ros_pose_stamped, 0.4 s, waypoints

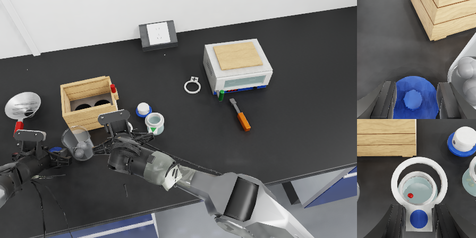R 446 96 90, 65 5 -76, 9 -100 1, 25. L 479 308 43, 68 -23 -70, -32 -95 1, 36. Camera 18 34 778, 55 -13 -82, -23 -97 0
right_pose: {position: {x: 0.4456, y: 0.0958, z: 0.0900}, orientation: {x: -0.936, y: -0.042, z: -0.348, w: 0.011}}
right_gripper: {position: 0.0249}
left_pose: {position: {x: 0.4793, y: 0.3083, z: 0.0429}, orientation: {x: 0.909, y: -0.148, z: 0.385, w: 0.066}}
left_gripper: {position: 0.0359}

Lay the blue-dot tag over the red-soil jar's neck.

right_pose: {position: {x: 0.4451, y: 0.0979, z: 0.0830}, orientation: {x: -0.937, y: -0.044, z: -0.347, w: 0.006}}
right_gripper: {position: 0.0123}
left_pose: {position: {x: 0.4792, y: 0.3083, z: 0.0426}, orientation: {x: 0.909, y: -0.148, z: 0.384, w: 0.066}}
